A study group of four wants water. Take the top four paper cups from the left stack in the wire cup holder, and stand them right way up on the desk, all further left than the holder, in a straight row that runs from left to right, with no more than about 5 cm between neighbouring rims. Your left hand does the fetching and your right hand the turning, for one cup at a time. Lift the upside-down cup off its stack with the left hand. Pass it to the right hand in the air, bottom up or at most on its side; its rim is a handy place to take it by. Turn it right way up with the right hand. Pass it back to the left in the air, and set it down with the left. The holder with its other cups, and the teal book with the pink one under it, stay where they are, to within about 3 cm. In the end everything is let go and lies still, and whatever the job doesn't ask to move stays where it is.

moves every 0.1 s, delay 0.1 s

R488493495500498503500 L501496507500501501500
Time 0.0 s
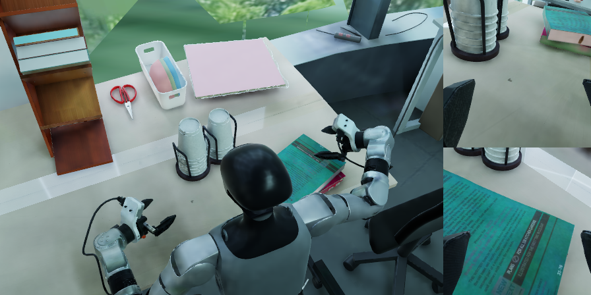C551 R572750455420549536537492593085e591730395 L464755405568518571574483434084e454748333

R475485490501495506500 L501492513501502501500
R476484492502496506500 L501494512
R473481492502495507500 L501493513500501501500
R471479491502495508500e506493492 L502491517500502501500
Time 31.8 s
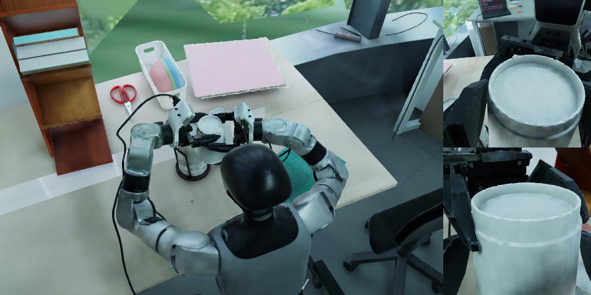C551 R491710431400501501501493600076e572732415 L498705432591518538537506407062e450725382

R502498500500499501488
R501498500500500501488
R501498501500500501488
R501498501500500501494
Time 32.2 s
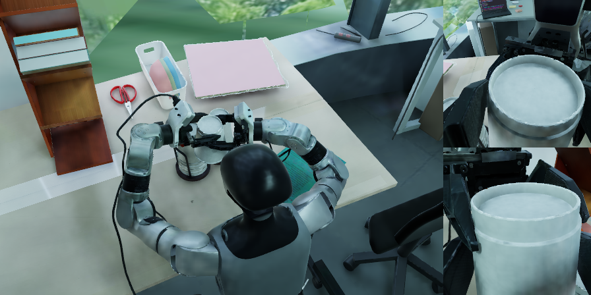C551 R491710431400501501501493600069e572732415 L498705432591518538537506407062e450725382

R501498500500500501494
R501498501500500501494
R501498501500500501504
R501498501
R501498501
R501498501
R501498500
R501498500
R501498501
R501498501
R501498501
R501498501
R501498500
hold
L492498498496500499523
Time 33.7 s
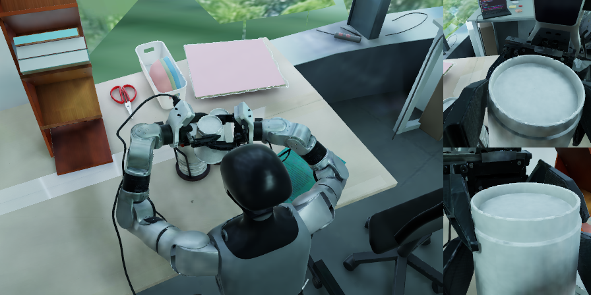C551 R491710431400501501501493600069e572732415 L498705432591518538537506407062e450724382

L484496496491500498523
L472492493484500497516
R500502500 L467489490481501496500
R500502500 L475493492485501497500
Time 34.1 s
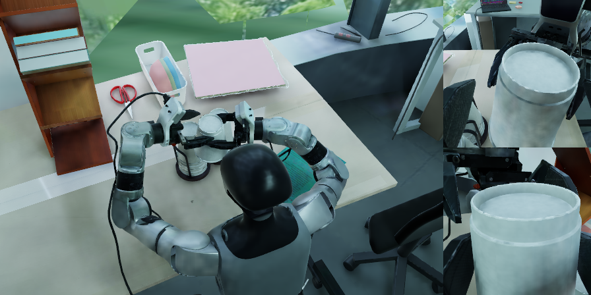C551 R492709431400500501501492600069e572732414 L489703430591522536539493408083e448720380

R499505500 L488499496491501498500
R498507500500500498500 L498502499496500499500
R498506500525500498500
R498505499548500499500
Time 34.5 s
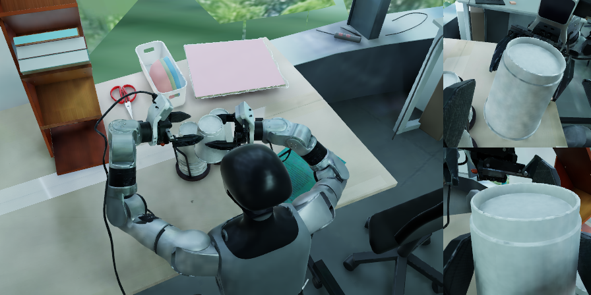C551 R491710431400500500500488599069e572732414 L486703429591522534537485409083e447716379

R499503499566501500500 Le497494496
R499502498571501500500 Le497494495
R499502497572500499500 L501498500
R499503498572500499500 L502499501
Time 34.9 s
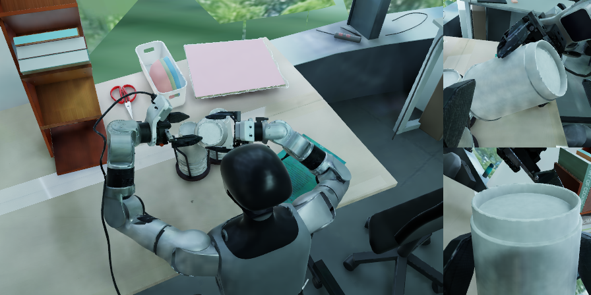C551 R491710431400499501501421561069e573733413 L486703429591523534538485409083e446715378

R499505499571500499500 L501498500
R498504499571500499500
R498503498571500499500 L501498500
R498503498571500499500
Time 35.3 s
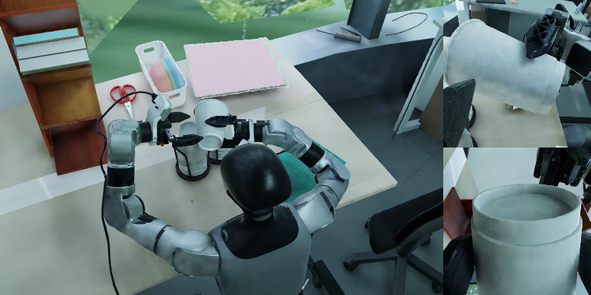C551 R491711431400500501500400492069e572733413 L486703429591523534538485409083e446715378

R499503499570500499500
R499503500570501499500
R500502501570501500500
R500501501571501500500 Le498495496
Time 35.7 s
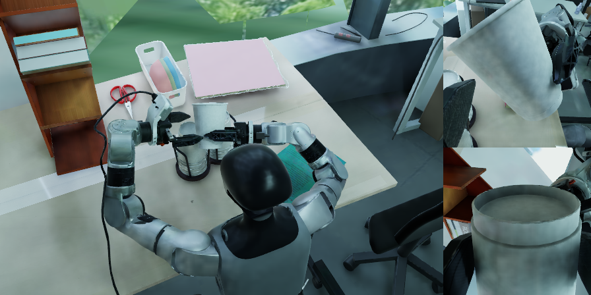C551 R491711430400500500500447415069e571732414 L486702429591523534538485409083e446715378

R500501502547501500500 L509501503e500498500
R499499502524501500500 L516504506
R499498500507500501500 L522505506
R499498500 L518505505
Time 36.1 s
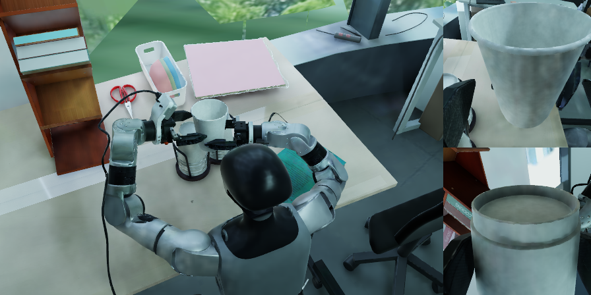C551 R491712431400502501499484401069e571733414 L490703431591523534538485409083e447715379

R499498499 L514504504
R499498499 L511503503
R499498499 L509503503
R499498499e504495500 L508503502
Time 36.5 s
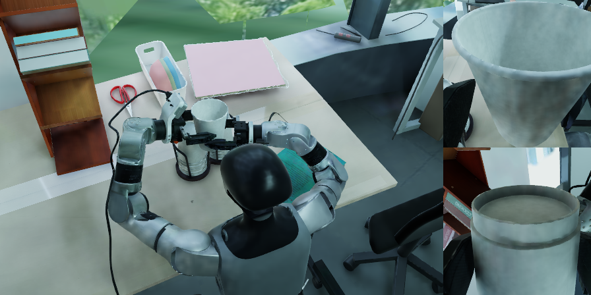C551 R491712431400501501499484401069e572733414 L495704432591523534538485409083e448716381

R499498499e505495500 L508502502
R499499499 L509502502
R498497497 L507502501
R499498498 L504501500
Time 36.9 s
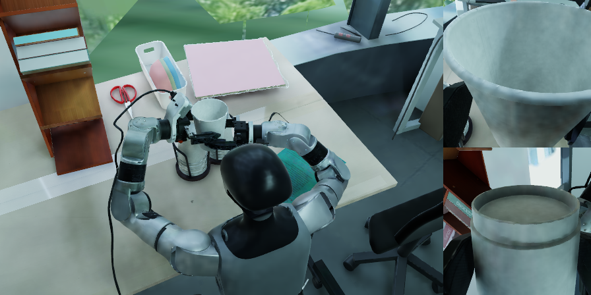C551 R491712432400502501498485401069e573732414 L497705433591523534538485409083e449717382

R499498498
R499498498
R499498499
R499498498
R499498499
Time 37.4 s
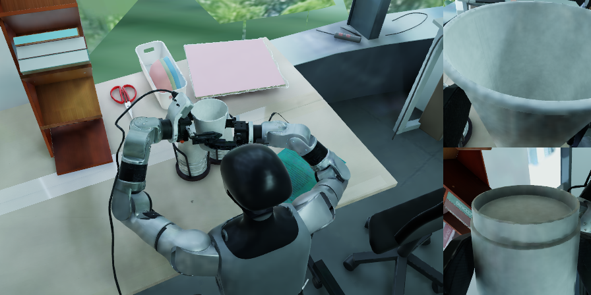C551 R491712431400502501499485401069e573732414 L497705433591523534538485409083e449717382

R499498499
R499498499
R499498499
R499498499
R500498499
hold
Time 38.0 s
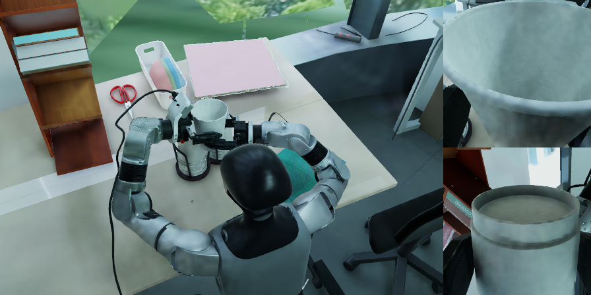C551 R491712431400501501499486401069e573732414 L497705433591523534538485409083e449717382

hold
L500500500500500500494
L500500500500500500494
L500500500500501500488
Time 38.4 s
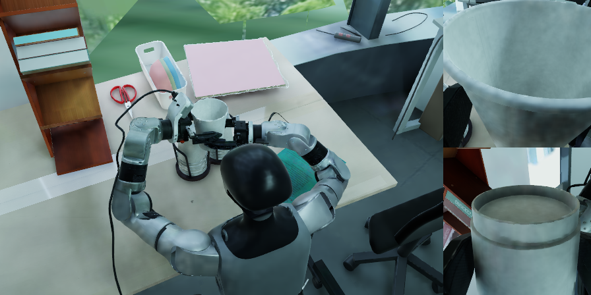C551 R491712431400501501499486401069e573732414 L497705434591523535539485409079e449717382

L501500499500501500488
L501500499500501500488
L501500499500501500494
L501500499500501500494
